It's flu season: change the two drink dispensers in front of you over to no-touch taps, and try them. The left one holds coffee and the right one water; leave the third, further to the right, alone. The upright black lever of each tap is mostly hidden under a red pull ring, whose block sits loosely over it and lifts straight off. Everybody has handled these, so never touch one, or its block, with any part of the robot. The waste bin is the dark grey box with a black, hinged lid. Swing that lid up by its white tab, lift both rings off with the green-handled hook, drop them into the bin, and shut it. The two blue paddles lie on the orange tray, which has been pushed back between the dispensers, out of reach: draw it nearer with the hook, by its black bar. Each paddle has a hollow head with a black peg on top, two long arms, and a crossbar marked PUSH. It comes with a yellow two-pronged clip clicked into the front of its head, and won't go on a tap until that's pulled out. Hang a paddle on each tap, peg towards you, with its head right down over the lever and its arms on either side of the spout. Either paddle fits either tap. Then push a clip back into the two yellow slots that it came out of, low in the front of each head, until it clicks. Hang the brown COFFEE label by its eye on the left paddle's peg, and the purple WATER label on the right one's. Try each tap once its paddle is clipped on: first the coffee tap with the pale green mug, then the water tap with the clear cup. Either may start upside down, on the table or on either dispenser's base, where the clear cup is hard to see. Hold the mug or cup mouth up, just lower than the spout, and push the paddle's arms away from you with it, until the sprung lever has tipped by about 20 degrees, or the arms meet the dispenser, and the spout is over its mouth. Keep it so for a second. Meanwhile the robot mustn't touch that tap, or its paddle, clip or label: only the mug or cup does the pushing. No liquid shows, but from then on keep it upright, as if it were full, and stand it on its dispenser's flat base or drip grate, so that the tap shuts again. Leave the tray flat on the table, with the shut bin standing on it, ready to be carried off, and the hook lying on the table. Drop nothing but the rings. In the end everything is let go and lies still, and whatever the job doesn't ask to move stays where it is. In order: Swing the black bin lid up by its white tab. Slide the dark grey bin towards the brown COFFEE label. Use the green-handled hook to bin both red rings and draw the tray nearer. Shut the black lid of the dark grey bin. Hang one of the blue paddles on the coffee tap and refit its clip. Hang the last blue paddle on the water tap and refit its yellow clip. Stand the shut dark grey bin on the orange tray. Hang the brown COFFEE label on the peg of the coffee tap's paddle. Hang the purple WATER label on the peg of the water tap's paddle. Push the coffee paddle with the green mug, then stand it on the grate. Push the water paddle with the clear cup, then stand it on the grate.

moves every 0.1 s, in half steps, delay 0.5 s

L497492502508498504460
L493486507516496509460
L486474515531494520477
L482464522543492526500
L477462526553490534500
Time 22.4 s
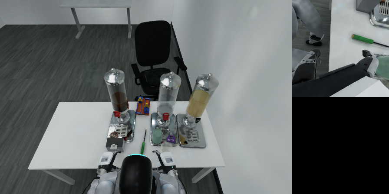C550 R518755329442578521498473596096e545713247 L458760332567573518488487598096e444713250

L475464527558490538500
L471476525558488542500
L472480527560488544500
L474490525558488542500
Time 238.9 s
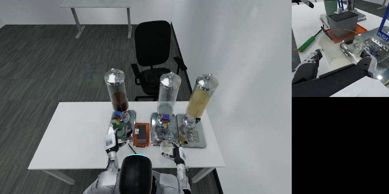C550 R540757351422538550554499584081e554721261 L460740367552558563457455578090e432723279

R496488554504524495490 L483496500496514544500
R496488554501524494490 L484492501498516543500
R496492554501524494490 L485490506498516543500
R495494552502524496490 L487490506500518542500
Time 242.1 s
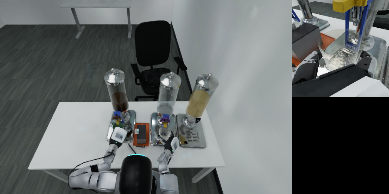C550 R538755378456537582587498548081e535733281 L463740367511591539533460585090e418705294

R508512522495504503490
R506506520
R507506514
R506502513
R507500514
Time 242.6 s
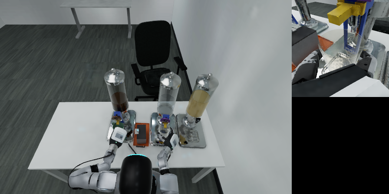C550 R538753383455536582587496549081e535733286 L463740367511591539533460585090e418705294

R505498518
R505498518
R505498511
R506498508
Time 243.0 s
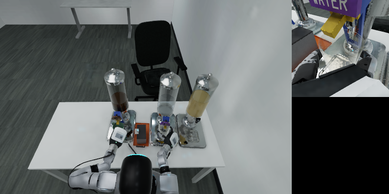C550 R538754386456537582588498548081e535733289 L463740367511591539533460585090e418705294

R505494507
R506494505
R505492504
R503492505
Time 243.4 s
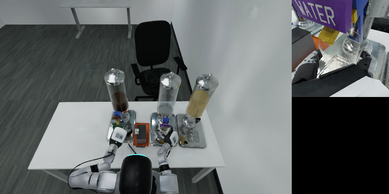C550 R538754389456538581588498548081e535732291 L463740367511591539533460585090e418705294

R505492504
R505494504
R502492503
R502494503
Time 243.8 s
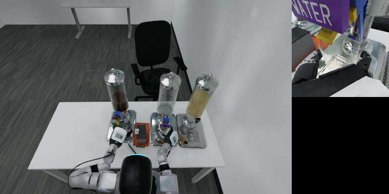C550 R538755389456538581588499548081e535732292 L463740367511591539533460585090e418705294

R502492503
R502494503
R502494503
R501494502
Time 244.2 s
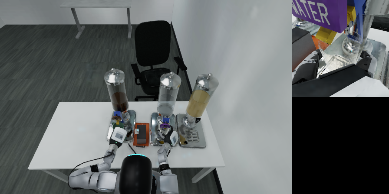C550 R539755389456538581588500548081e535732292 L463740367511591539533460585091e418705294

R501494502
R501494502
R501494502
R501494502
R501494502
R501494502
R501494502
R501494502
R501496502
R500498486
R501500473
R498500472
R491512472
R487520470496496501490
R488524469493496500490
R488524472493496500490
R489526474490496500490
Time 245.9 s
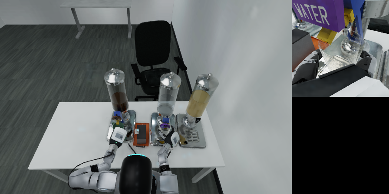C550 R540753388457536583589498546081e535733291 L463740367511591539533459585091e418705294

R490536478490496500490
R491546480488496501490
R491552480488496501490
R491552480487496502490
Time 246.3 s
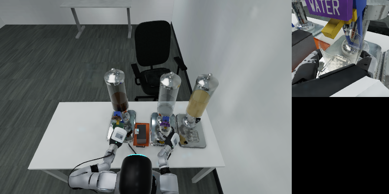C550 R540751385457534584589497546082e535733287 L463740367511591539533459585091e418705294

R488552479487496502490
R488552479485496503490
R488552479484496501490
R488550479482496503490
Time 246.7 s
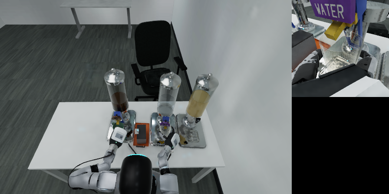C550 R540751384457532585588495546082e535733286 L463740367511591539533459585091e418705294

R488552479482496503490
R491550480482498503490
R492546481485498503490
R495544482485498503490
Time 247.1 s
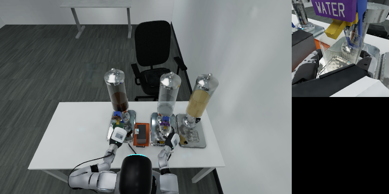C550 R540751384458531585588494546081e535733286 L463740367511591539533459585091e418705294

R493538486487498502490
R491516497494498502490
R493508497
R493508497
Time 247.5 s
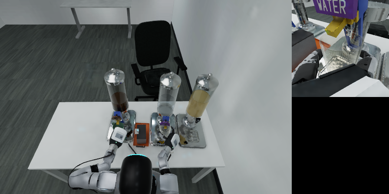C550 R540751384457531585588494547081e535733286 L463740367511591539533459585091e418705294

R494508499
R496506498
R497506499
R497506499
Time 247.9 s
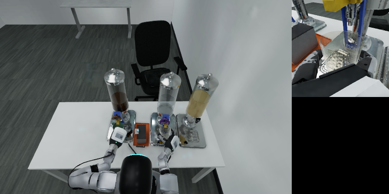C550 R540756382457536583588497547081e535733285 L463740367511591539533459585091e418705294

R499506498
R499506498
R499504498
R499504498
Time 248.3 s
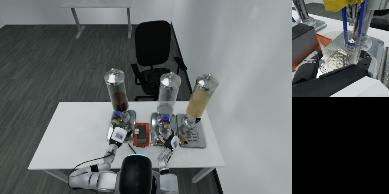C550 R540756382457536583588497547081e535733285 L463740367511591539533459585091e418705294

R500504500
R502504499
R502504499
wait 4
R502502499500500500520
R502502499500500500520
R502502499500500500516
R504490502504502499505
R505484504507502500500
R504486502
R501490502
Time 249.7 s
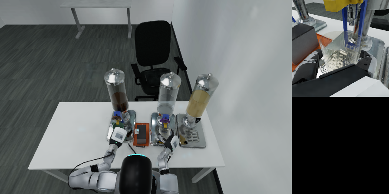C550 R539756382457536583588497547081e535733285 L463740367511591539533459585091e418705294

R503494501
R503496501
R505496494
R509494489
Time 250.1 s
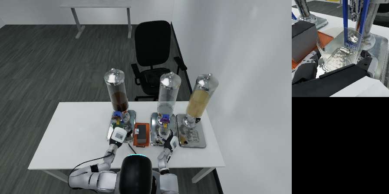C550 R538758381456537581588499548089e535733285 L463740367511591539533459585091e418705294

R516488474
R521486466
R522484465
R515486480
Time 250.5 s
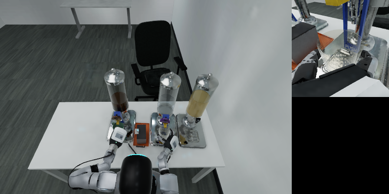C550 R538757381456536582588498548089e535733284 L463740367511591539533459585091e418705294

R512490482
R514494481
R515494480
R515494483
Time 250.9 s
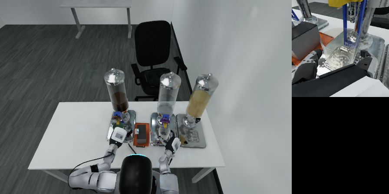C550 R541756377456536582588498548089e536733280 L463740367511591539533459585091e418705294

R514496485
R514496485
R513496484
R513498486
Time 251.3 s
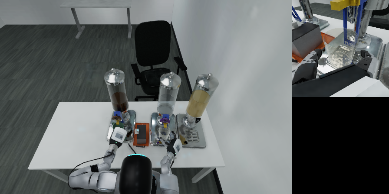C550 R543754373455536582587498548089e538732276 L463740367511591539533459585091e418705294

R509500492
R508502497
R508504497
R507506495
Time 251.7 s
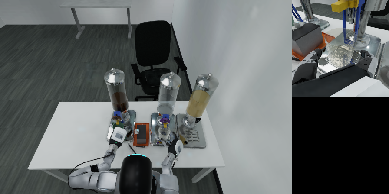C550 R544752371455535582587498549089e538731273 L463740367511591539533459585091e418705294

R508506497
R505504497
R503504498
R503504498
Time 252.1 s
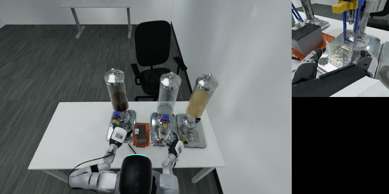C550 R544751370455535582587498549089e539731272 L463740367511591539533459585091e418705294

hold
hold
hold
hold
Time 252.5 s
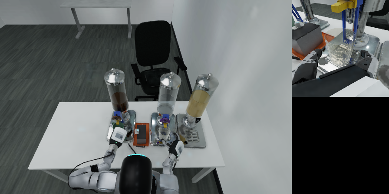C550 R545752370456536582588498548089e539731272 L463740367511591539533459585091e418705294

hold
hold
hold
hold
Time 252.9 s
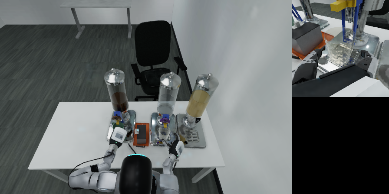C550 R545752370456536582588498548089e539731272 L463740367511591539533459585091e418705294

hold
hold
hold
hold
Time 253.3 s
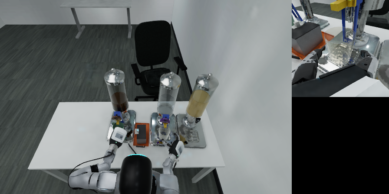C550 R545752370456536582588498548089e539731272 L463740367511591539533459585091e418705294

hold
hold
hold
hold
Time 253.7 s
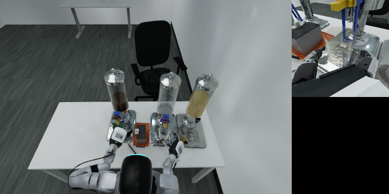C550 R545752370456536582588498548089e539731272 L463740367511591539533459585091e418705294

done
